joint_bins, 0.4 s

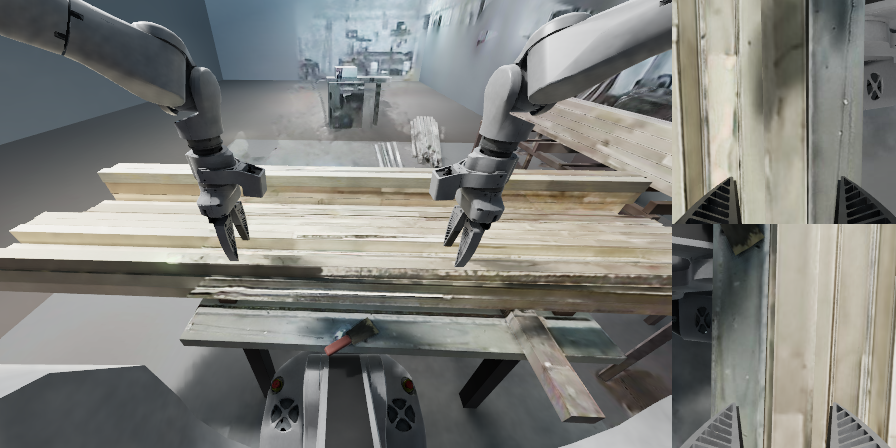R joints 57 -45 -150 -115 52 -38 52, 199 -253 982, 0 1 -100, 100 0 0, 61. L joints -54 44 150 -109 -48 32 -55, 224 262 977, 1 -1 -100, -100 5 -1, 66. Base. Camera -229 25 1377, 81 0 -59, 0 -100 0

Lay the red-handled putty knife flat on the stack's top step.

125 130 138 119 131 120 124 131 119 131 130 122 128 130 124 146 128 128 128
